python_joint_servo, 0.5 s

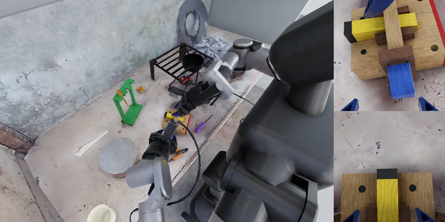R joints -77 -38 65 -125 -47 89 -15, 370 25 118, 49 23 -84, 42 -91 0, 46. L joints 8 74 -4 -133 -87 -41 -39, 311 149 112, 34 -71 -62, -93 -32 -16, 51. Camera 106 382 750, 38 -43 -82, -74 -67 0
right.servo_j([-1.340, -0.669, 1.133, -2.179, -0.817, 1.551, -0.269])
right.gripper.move(0.046)
left.servo_j([0.134, 1.290, -0.068, -2.315, -1.523, -0.719, -0.688])
left.gripper.move(0.051)

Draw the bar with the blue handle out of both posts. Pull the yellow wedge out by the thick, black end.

left.servo_j([0.098, 1.216, -0.118, -2.313, -1.535, -0.710, -0.837])
left.gripper.move(0.052)
